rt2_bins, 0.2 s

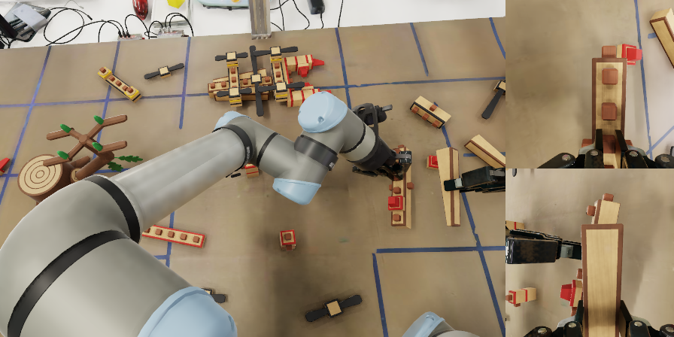R 413 -392 142, 14 64 -76, 6 -77 -64, 32. L 469 -304 83, -9 -65 -75, -18 -73 66, 14. Camera 181 -18 786, 41 5 -91, -2 -100 -7

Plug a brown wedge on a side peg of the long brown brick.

0 131 132 122 132 131 124 255 128 128 128 128 128 128 255
